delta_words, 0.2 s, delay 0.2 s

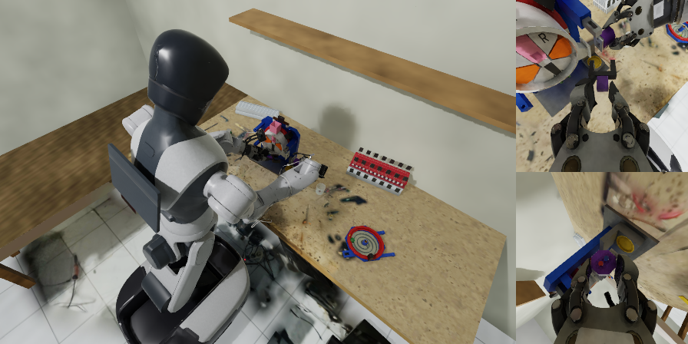R 230 1035 909, 0 65 76, -39 70 -60, 43. L 51 977 903, 84 53 10, 18 -10 -98, 20. Camera 1164, 0 77 63, 100 0 0

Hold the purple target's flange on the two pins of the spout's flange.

R left 10 away 13 tipaway 2 tipleft 2 close 43 L tipaway 0 close 20
